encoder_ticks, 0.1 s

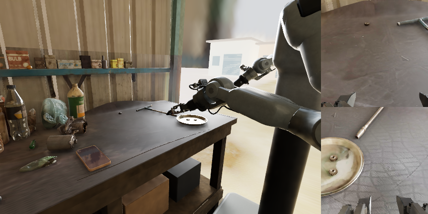R joints 3 -1 -69 134 79 -18 18, 406 -200 130, 62 37 -69, 51 -86 0, 37. L joints 84 -65 -29 -127 -22 42 -7, 450 224 110, 86 -12 -50, -15 -99 -3, 89. Camera -45 863 355, 65 -71 -26, -73 -68 1
2086,2036,1264,3570,2948,1848,2256,37,3003,1308,1714,603,1803,2521,1966,89

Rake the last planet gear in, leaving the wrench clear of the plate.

2087,2023,1265,3575,2953,1849,2259,38,2936,1268,1774,651,1831,2520,1930,89
